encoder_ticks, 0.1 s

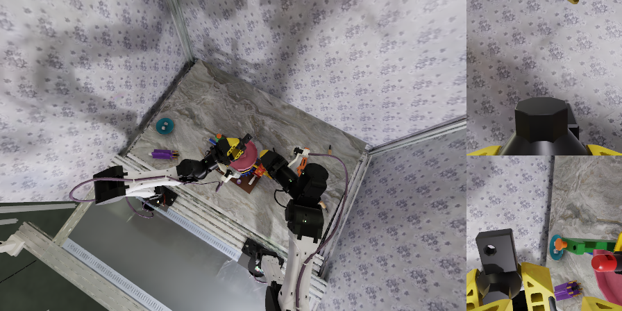R joints 19 83 92 -40 -40 51, 338 -70 360, 40 82 -41, 8 -47 -88, 32. L joints -47 84 42 65 -14 81, 333 29 352, 80 -46 38, 19 -41 -89, 38. Camera 168 -44 942, 20 11 -97, 50 -87 0
2263,2997,3089,1591,1590,2633,32,1518,2998,2525,2783,1887,2972,38

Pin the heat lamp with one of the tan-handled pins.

2247,2966,3058,1543,1716,2702,32,1518,2998,2525,2783,1887,2972,0
